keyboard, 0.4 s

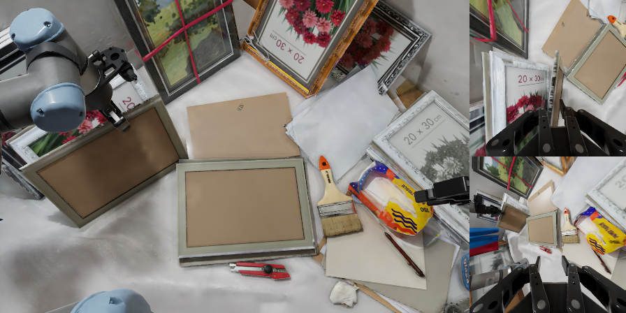R 366 663 185, -66 75 4, 75 66 4, 50. L -269 751 394, 15 99 -2, 65 -11 -75, 30. Camera 972, 0 93 38, 100 0 0

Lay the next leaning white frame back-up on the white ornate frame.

L> a33 r3 s37 i1 l1 x30
